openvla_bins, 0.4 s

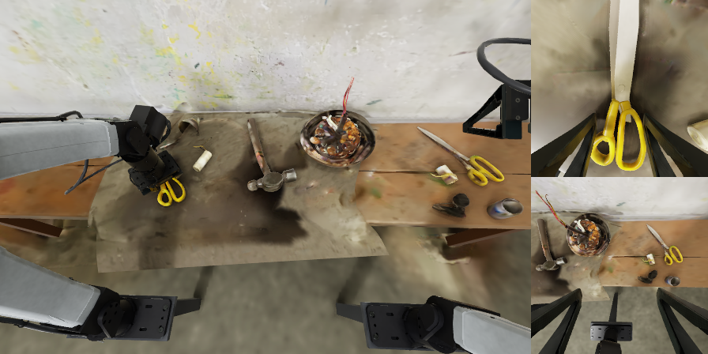R 357 -77 312, -1 2 100, 100 1 1, 98. L -287 12 601, -13 35 93, 79 -53 31, 61. Camera 546, -1 -48 -88

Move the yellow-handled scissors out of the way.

128 128 128 128 128 128 255 128 128 128 128 128 128 155
